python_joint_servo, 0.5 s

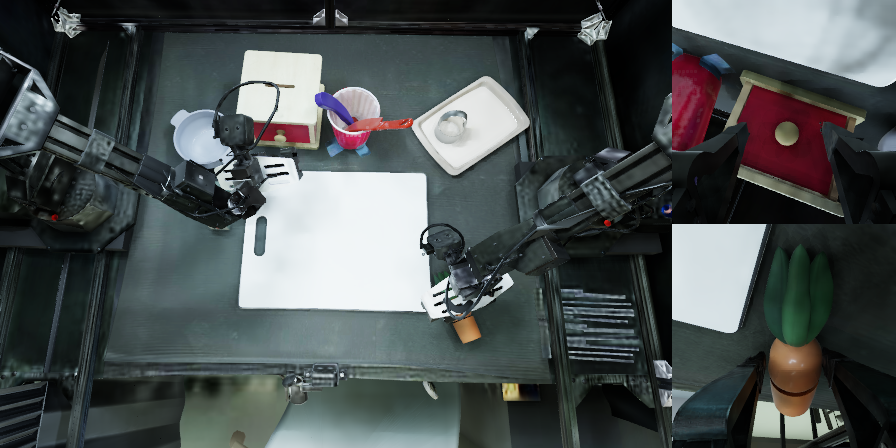R joints 30 5 43 21 40 84, -200 -243 23, -24 -10 -97, 37 -93 1, 37. L joints -12 15 35 66 59 -158, 89 96 65, 75 -24 -61, 3 94 -34, 57. Camera -240 -10 775, 26 -1 -97, 1 -100 1
right.servo_j([0.527, 0.093, 0.751, 0.367, 0.697, 1.464])
right.gripper.move(0.037)
left.servo_j([-0.217, 0.260, 0.605, 1.159, 1.030, -2.751])
left.gripper.move(0.057)

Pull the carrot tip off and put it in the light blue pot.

right.servo_j([0.450, 0.029, 0.673, 0.323, 0.810, 1.617])
right.gripper.move(0.000)
left.servo_j([-0.390, 0.234, 0.599, 1.124, 1.061, -2.603])
